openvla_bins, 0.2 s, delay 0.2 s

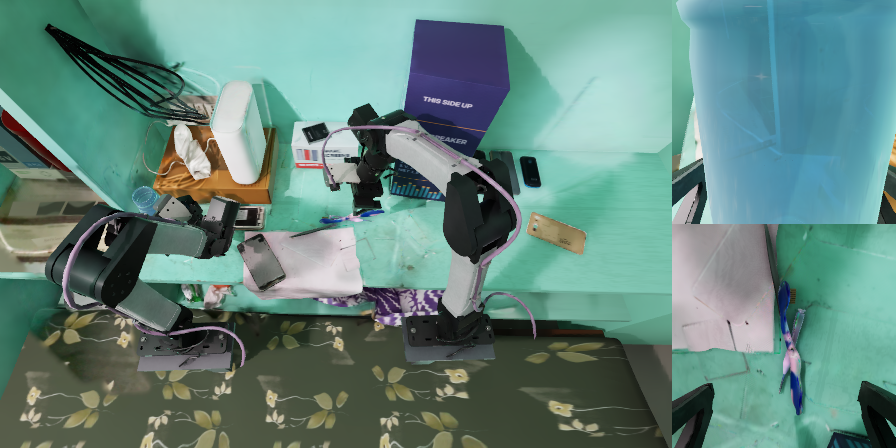R 44 -69 871, -31 49 81, -16 -87 46, 90. L -430 -14 848, -92 -31 26, 39 -81 44, 89. Camera 875, 1 -47 -88

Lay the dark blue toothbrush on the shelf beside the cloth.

127 133 139 131 128 112 198 137 125 113 128 135 139 254
